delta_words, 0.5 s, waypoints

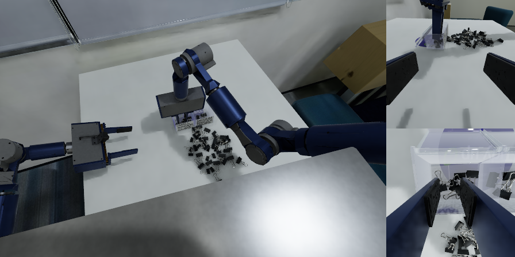R -48 610 420, -5 98 17, 96 0 27, 25. L -219 570 302, 87 35 34, 36 0 -93, 86. Base. Head -14 58. Camera 655, 0 85 52, 100 0 0

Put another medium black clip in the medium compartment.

R right 2 up 22 tipaway 0 close 1 L left 1 ccw 1 B500500500 E501498
